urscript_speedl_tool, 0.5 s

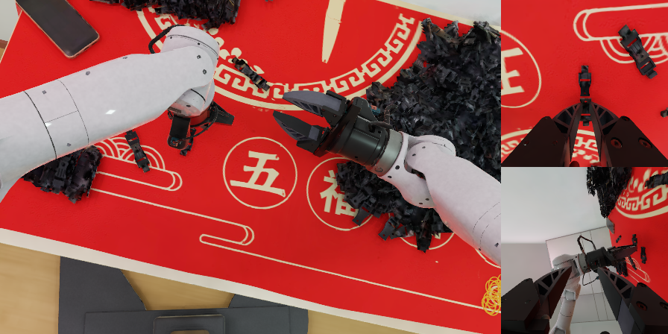R 141 655 276, -93 -7 36, -15 97 -21, 48. L -8 812 315, 4 99 12, -96 0 27, 19. Camera 846, 12 96 27, 99 -13 0

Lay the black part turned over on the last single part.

speedl(in_tool([0.000, 0.000, 0.000, 0.00, 0.00, 0.00]), a=5) # right
rq_move(102) # right
speedl(in_tool([0.017, -0.001, 0.030, 0.00, 0.01, 0.02]), a=5) # left
rq_move(231) # left
